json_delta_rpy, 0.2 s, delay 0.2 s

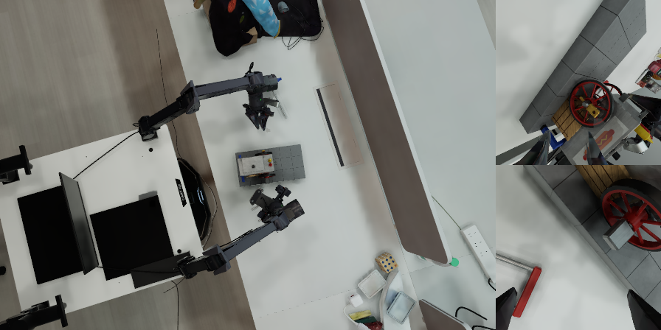R 423 -130 92, 2 46 -89, 75 58 31, 89. L 469 160 117, -8 -78 -62, 52 -56 64, 35. Camera 334 -94 1469, 3 9 -100, 95 -30 0

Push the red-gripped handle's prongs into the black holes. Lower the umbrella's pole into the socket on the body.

{"right": {"position": {"x": -1.6, "y": -10.5, "z": -5.5}, "rotation": {"roll": -7.0, "pitch": 0.4, "yaw": 18.6}}, "left": {"position": {"x": 12.7, "y": 18.2, "z": -2.1}, "rotation": {"roll": 9.6, "pitch": -13.5, "yaw": -14.8}, "grip": 0.39}}
